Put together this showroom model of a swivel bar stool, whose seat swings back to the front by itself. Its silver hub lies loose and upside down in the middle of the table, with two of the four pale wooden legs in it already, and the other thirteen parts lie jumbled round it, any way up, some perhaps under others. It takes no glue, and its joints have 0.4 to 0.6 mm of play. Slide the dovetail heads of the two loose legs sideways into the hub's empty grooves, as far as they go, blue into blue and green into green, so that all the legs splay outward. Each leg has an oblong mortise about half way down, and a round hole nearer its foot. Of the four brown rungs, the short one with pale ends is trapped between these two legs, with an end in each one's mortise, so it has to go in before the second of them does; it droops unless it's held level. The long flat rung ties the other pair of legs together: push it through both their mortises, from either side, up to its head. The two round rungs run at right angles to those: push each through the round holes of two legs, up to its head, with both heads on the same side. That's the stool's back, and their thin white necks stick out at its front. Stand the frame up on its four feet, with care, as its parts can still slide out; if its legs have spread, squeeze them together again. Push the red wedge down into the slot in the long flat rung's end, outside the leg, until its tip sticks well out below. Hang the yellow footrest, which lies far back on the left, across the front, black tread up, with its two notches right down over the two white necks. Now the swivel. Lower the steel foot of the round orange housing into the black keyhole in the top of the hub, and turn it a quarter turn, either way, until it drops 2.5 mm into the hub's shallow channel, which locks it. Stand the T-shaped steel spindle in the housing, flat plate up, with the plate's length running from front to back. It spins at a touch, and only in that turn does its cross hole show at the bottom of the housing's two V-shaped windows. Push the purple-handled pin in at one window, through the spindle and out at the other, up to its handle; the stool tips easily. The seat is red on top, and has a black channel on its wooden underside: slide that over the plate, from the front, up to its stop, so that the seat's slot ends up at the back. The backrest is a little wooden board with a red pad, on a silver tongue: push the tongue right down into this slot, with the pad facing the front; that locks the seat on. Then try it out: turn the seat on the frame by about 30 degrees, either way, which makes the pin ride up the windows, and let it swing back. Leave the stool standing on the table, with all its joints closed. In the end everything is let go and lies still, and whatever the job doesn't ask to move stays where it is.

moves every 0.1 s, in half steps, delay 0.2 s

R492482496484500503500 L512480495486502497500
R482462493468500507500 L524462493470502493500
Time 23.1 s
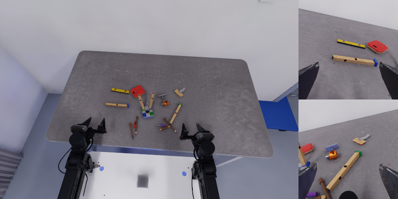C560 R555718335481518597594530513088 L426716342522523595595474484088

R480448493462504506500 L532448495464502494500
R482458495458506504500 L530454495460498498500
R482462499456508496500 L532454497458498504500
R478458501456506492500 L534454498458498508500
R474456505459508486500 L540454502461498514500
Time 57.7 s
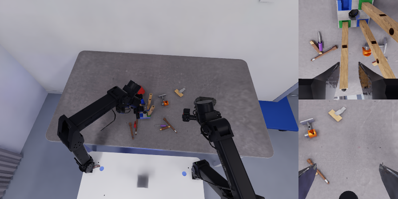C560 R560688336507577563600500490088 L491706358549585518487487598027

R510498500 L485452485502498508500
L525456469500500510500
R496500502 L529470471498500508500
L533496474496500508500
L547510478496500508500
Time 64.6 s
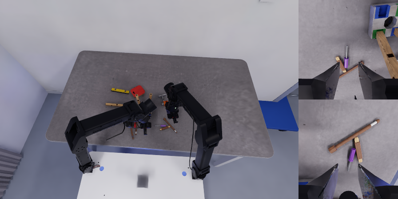C560 R524726346491598484506485401027 L499719340528594518494483598027

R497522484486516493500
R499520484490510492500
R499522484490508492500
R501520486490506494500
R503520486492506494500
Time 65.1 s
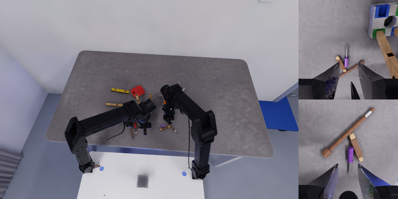C560 R521732345492597478494477403027 L499718340528594518494483598027

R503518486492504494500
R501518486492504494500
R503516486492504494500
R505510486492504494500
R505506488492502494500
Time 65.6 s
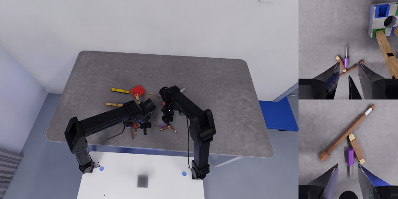C560 R521735345491597477491476403027 L499718340528594518494483598027

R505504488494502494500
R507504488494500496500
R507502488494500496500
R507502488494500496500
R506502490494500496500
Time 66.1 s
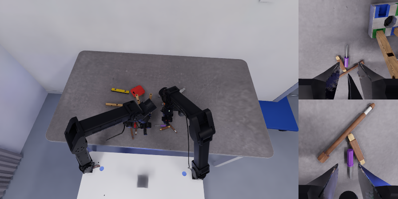C560 R520736344492597476490475404027 L499718340528594518494483598027

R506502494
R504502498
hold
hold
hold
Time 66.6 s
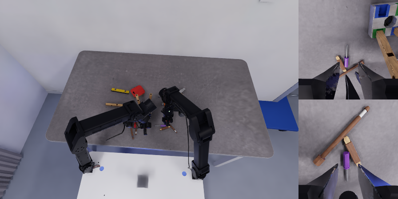C560 R521736343493596473490472404027 L499718340528594518494483598027

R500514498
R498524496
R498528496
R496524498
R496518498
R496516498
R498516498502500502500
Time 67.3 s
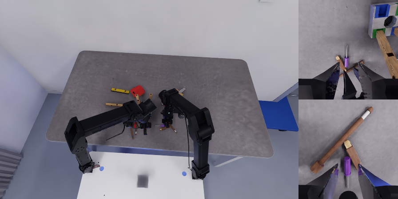C560 R521741342493596473490472404027 L499718340528594518494483598027

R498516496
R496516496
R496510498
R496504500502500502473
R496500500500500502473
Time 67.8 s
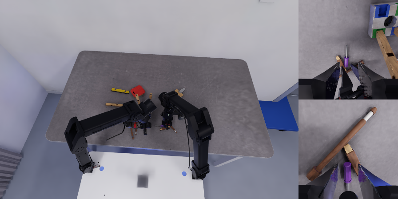C560 R521744341493596473490472404027 L499718340528594518494483598027

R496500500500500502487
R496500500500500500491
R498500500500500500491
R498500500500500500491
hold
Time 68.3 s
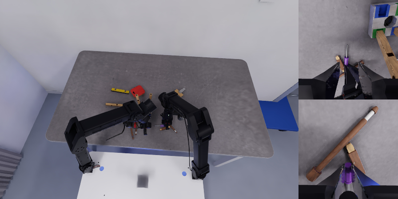C560 R521745341493596473490473404009 L499718340528594518494483598027

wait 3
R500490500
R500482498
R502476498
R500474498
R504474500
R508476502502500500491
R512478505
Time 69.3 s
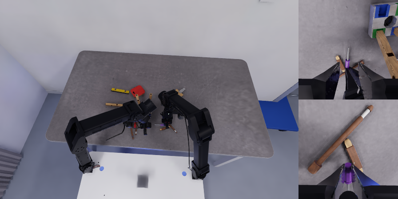C560 R520740341493596473490473404009 L499718340528594518494483598027

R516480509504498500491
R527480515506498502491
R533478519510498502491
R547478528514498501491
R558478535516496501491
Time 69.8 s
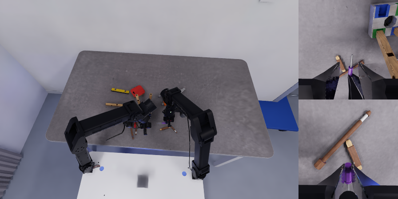C560 R524736344492597477490476403009 L499718340528594518494483598027

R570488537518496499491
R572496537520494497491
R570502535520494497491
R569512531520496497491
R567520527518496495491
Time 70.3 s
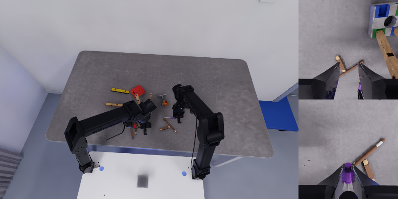C560 R537733351491599488491487401009 L499718340528594518494483598027

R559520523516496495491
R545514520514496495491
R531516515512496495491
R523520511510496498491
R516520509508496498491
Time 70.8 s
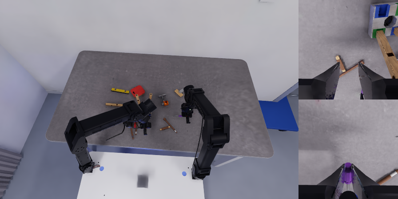C560 R550738355493600497492497400009 L499718340528594518494483598027

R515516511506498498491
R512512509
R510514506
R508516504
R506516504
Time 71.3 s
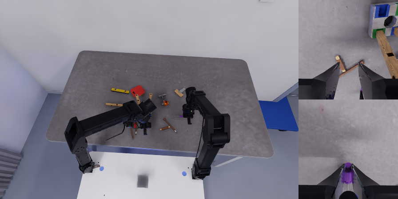C560 R553742356493600500493500400009 L499718340528594518494483598027

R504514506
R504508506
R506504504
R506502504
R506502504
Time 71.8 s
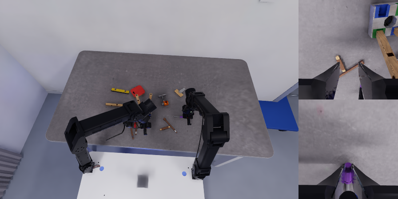C560 R553745356493600500493500400009 L499718340528594518494483598027

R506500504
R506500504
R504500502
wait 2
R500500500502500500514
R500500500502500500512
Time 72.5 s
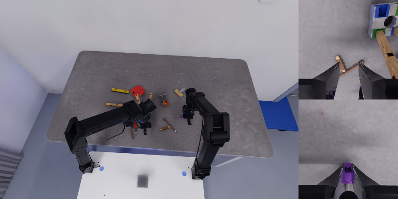C560 R554745356494600501493500400009 L499718340528594518494483598027

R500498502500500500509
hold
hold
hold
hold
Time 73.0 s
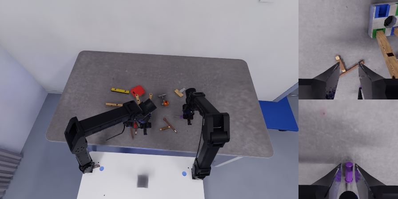C560 R554745357494600502493501400019 L499718340528594518494483598027

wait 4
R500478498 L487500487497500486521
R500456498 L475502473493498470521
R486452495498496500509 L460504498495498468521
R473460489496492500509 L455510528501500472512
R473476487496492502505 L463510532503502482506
